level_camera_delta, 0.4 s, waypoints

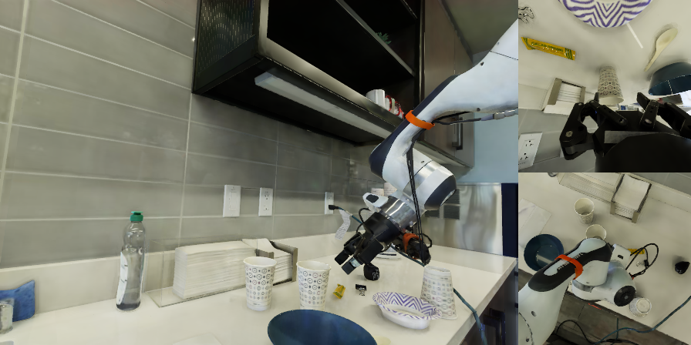R 216 174 656, -69 72 6, -11 -3 -99, 83. Camera 295, 0 -8 100, 100 -6 0

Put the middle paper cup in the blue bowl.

R496501514503497502500
